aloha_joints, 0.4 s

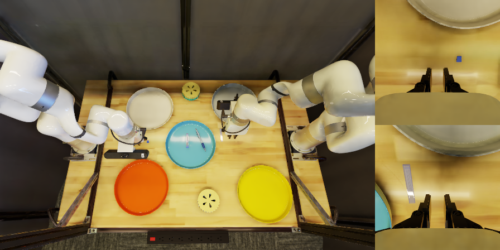R joints -7 0 -27 12 28 73, 27 -188 44, -10 0 -99, 0 -100 0, 19. L joints -2 -21 -8 4 29 84, -9 281 53, 3 1 -100, 0 -100 -1, 20. Camera -306 39 1015, 37 -1 -93, 0 -100 0
[-0.031, -0.375, -0.144, 0.069, 0.512, 1.469, 0.22, -0.120, -0.004, -0.474, 0.208, 0.487, 1.279, 0.21]

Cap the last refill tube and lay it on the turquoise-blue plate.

[-0.031, -0.375, -0.144, 0.069, 0.512, 1.469, 0.22, -0.195, 0.120, -0.645, 0.175, 0.541, 1.210, 0.21]
